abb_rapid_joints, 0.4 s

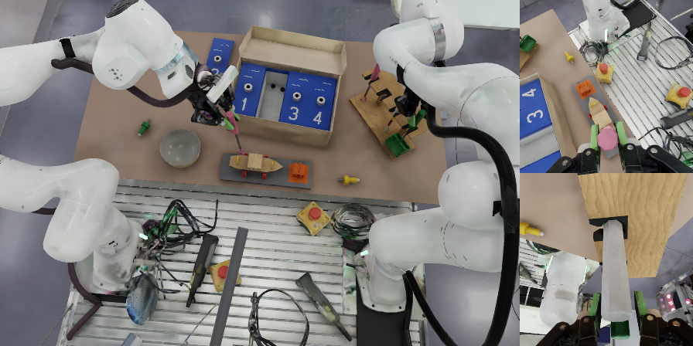R joints 14 -18 -8 -131 -14 87 -21, 336 -431 203, -42 -28 -86, 55 -84 0, 41. L joints -99 -64 44 -145 14 121 49, 221 68 315, -23 -59 -77, -90 42 -6, 19. Camera -248 -25 1162, 37 1 -93, 8 -100 1
T_ROB_R: MoveAbsJ [14.3,-17.9,-7.7,-131.5,-14.4,87.4,-20.7], vmax, fine, tool0;
T_ROB_R: g_MoveTo 40.9;
T_ROB_L: MoveAbsJ [-99.1,-63.7,43.7,-145.3,14.1,121.3,49.2], vmax, fine, tool0;
T_ROB_L: g_MoveTo 18.7;

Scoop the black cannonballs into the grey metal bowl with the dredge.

T_ROB_R: MoveAbsJ [14.4,-17.9,-7.7,-131.7,-14.5,87.6,-21.0], vmax, fine, tool0;
T_ROB_R: g_MoveTo 0.3;
T_ROB_L: g_MoveTo 0.3;
